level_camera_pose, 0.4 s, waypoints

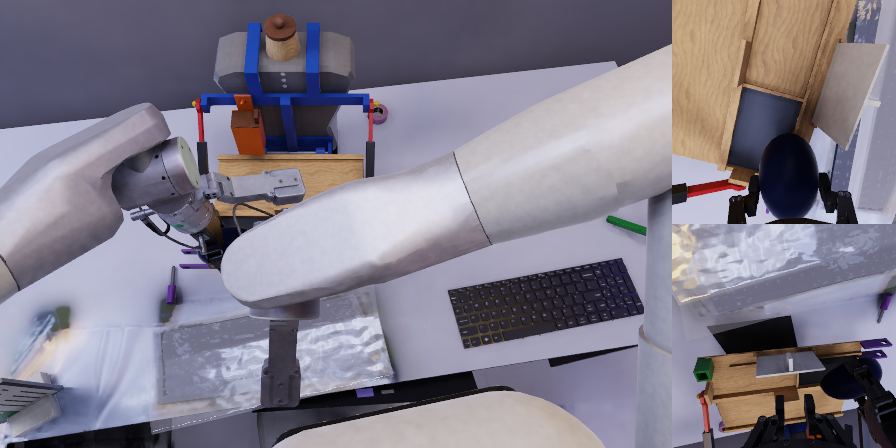R -74 621 193, -12 95 29, -99 -13 -1, 19. L -180 685 257, 6 100 7, 29 5 -96, 58. Camera 848, 0 92 39, 100 0 0
R482655298488595529401487499019 L455671314506600507529505404058

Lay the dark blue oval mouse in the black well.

R482655298487595529401487499020 L458671320504600504514503401017
